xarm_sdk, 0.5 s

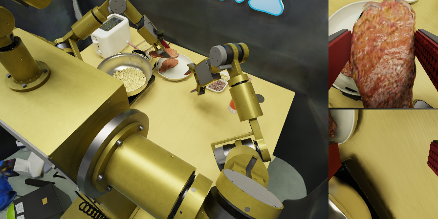R 543 -67 131, 16 52 -84, -48 -70 -52, 77. L 636 117 167, 36 -47 -81, -82 -57 -3, 57. Camera -91 -343 863, 49 32 -81, 55 -84 0
right.set_servo_cartesian([542.6, -67.3, 131.3, -148.0, 7.7, -29.4])
right.set_gripper_position(790)
left.set_servo_cartesian([636.4, 117.1, 167.0, -177.8, -36.0, -56.5])
left.set_gripper_position(587)

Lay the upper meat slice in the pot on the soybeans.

right.set_servo_cartesian([541.3, -68.0, 128.6, -147.9, 7.9, -29.0])
right.set_gripper_position(803)
left.set_servo_cartesian([538.8, 184.6, 179.2, -180.0, -38.2, -69.8])
left.set_gripper_position(519)
